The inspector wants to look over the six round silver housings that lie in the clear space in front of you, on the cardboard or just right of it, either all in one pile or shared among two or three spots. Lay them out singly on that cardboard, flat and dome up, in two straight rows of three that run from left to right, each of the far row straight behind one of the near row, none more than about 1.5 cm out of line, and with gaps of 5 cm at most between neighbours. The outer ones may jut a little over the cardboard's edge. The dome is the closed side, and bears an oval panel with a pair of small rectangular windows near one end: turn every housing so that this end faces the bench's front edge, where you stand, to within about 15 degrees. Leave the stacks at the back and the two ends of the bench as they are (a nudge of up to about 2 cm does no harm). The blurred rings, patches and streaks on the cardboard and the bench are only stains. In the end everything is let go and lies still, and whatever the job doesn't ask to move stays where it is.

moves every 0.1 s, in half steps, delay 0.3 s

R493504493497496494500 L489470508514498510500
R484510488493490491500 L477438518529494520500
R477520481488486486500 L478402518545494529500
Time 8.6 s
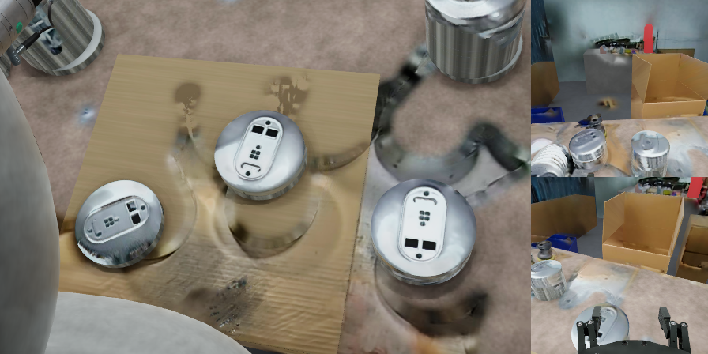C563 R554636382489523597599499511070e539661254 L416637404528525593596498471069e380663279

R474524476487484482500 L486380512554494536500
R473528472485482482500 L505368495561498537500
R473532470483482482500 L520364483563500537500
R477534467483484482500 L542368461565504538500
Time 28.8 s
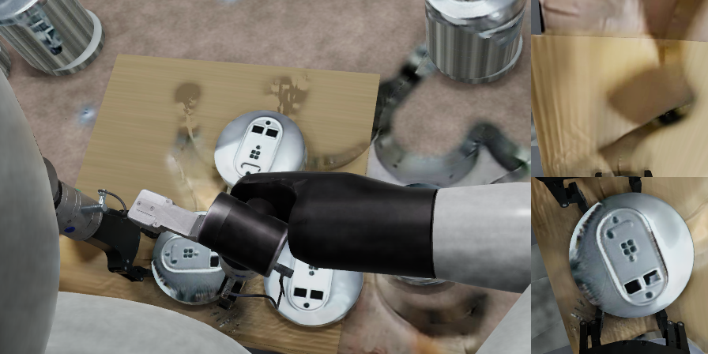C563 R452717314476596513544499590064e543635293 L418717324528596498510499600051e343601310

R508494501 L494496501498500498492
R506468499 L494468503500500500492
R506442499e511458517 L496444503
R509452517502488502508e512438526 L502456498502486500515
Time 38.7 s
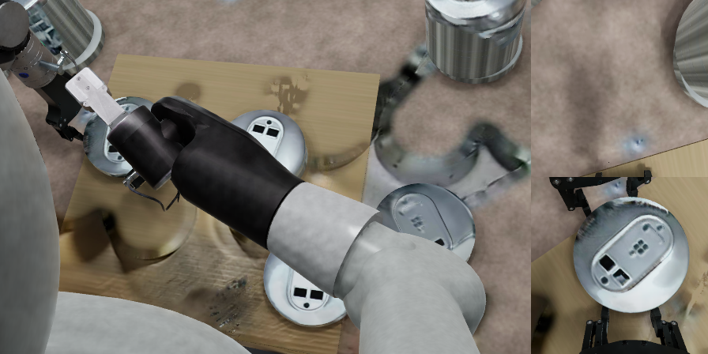C563 R416716360469587537575498566051e503650292 L388713381504600500545499589050e364595325

R490488512507498503500 L523514482495504495500
R492486511 L525510480495504495500
R490484512 L525508480495504495500
R489484510 L525508480495504495500
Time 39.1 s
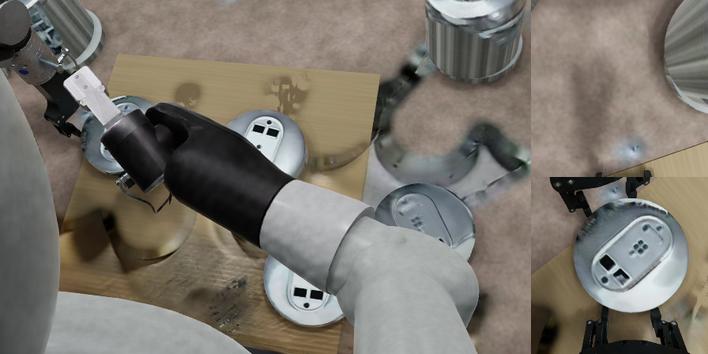C563 R414716360469587538577500564051e502649293 L387714382503600500548499588050e366596326

R489484510 L525508480493504495500
R489484510 L525508480493504495500
R489484510 L525508480495504495500
R489484510 L525508480495504495500
R489484510 L525508480495504495500
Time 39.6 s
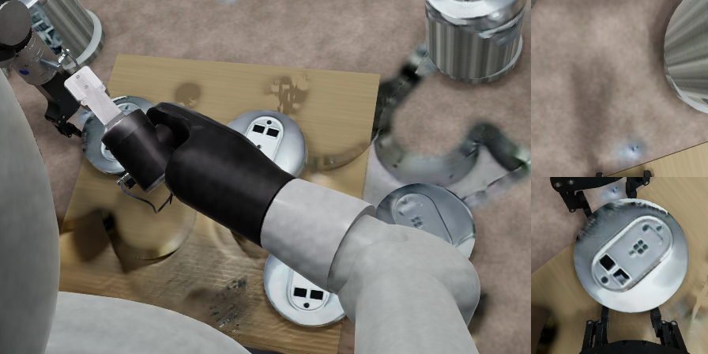C563 R414716360469587538577500564051e502649294 L387714382503600499548499588050e366596326

R489484510 L525508480495504495500
R489484510 L525508480495504495500
R489484510 L525508480495504495500
R489484510 L525508480495504495500
R490488504 L526512474495504495500
R491494497 L527516467495504495500
R495500493505498503514 L513510478493502495514
R501504494 L499502494493504495500
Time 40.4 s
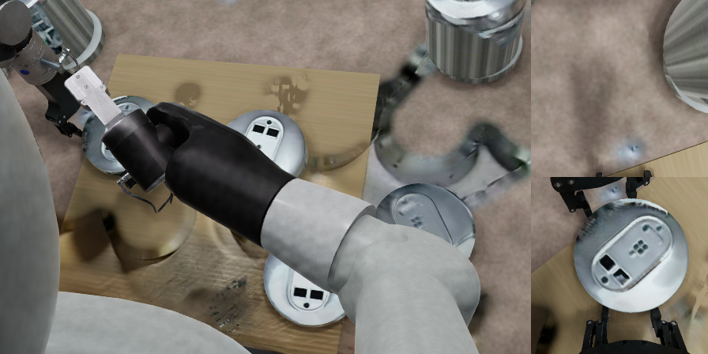C563 R415717360469587538577500564051e502649293 L387715382504600500548498588049e366596326

R503500495502498502496e520494509 L498500500495502497496
R509500494502500500492e518490511 L499498504498500498492
R514472502504498497492 L500472500500500500492
R510448500 L500446500
